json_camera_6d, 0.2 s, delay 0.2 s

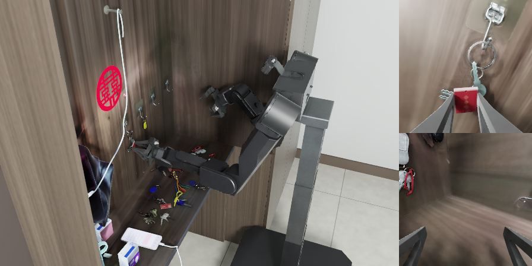R 37 -130 2113, -73 33 60, -56 -78 -26, 99. L -283 59 1885, -94 -30 17, 35 -77 53, 29. Camera 1355, 0 -83 -56
{"right": {"position": [0.037, -0.130, 2.113], "rotation": [-0.390, 0.528, -0.755, -0.564, -0.784, -0.257], "gripper": 0.099}, "left": {"position": [-0.283, 0.059, 1.885], "rotation": [0.031, -0.554, -0.832, 0.346, -0.775, 0.529], "gripper": 0.029}}

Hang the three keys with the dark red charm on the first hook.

{"right": {"position": [0.037, -0.130, 2.113], "rotation": [-0.389, 0.527, -0.755, -0.564, -0.785, -0.257], "gripper": 0.047}, "left": {"position": [-0.284, 0.058, 1.885], "rotation": [0.032, -0.553, -0.832, 0.346, -0.775, 0.528], "gripper": 0.046}}
